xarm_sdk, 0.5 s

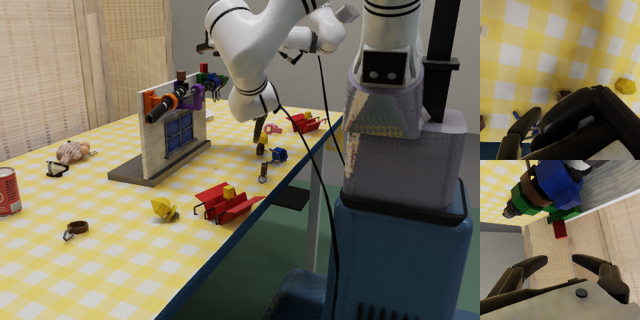R 462 -123 265, 74 -43 -51, 59 78 20, 30, tips -7 74 133, -6 126 140, -14 89 85, -32 88 81, -51 93 79. L 314 -98 66, 3 -24 -97, 22 -94 24, 44, tips 13 63 135, 15 128 142, 20 86 84, 37 87 77, 55 94 72. Camera -49 878 391, 36 -86 -35, -92 -39 0
right.set_servo_cartesian([462.0, -122.9, 265.1, 159.0, 57.0, 125.0])
right.set_gripper_position(243)
right.move_thumb(-7.2, 73.8, 133.3)
right.move_index(-5.6, 126.0, 140.0)
right.move_middle(-13.9, 88.6, 85.5)
right.move_ring(-31.9, 88.0, 81.1)
right.move_little(-51.1, 93.5, 78.8)
left.set_servo_cartesian([313.5, -98.0, 65.9, 166.0, 1.2, 12.8])
left.set_gripper_position(358)
left.move_thumb(13.2, 63.4, 134.9)
left.move_index(15.3, 128.1, 141.9)
left.move_middle(20.2, 86.1, 83.8)
left.move_ring(37.4, 87.4, 77.2)
left.move_little(55.5, 94.1, 72.5)

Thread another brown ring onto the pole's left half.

right.set_servo_cartesian([462.1, -122.7, 265.0, 158.9, 57.0, 125.0])
right.set_gripper_position(266)
right.move_thumb(-7.2, 74.1, 133.2)
right.move_index(-5.5, 125.6, 139.8)
right.move_middle(-13.9, 88.6, 85.4)
right.move_little(-51.1, 93.5, 78.7)
left.set_servo_cartesian([311.7, -109.2, 54.0, 166.9, 2.4, 12.7])
left.set_gripper_position(411)
left.move_thumb(13.2, 63.9, 134.9)
left.move_index(15.3, 127.6, 141.8)
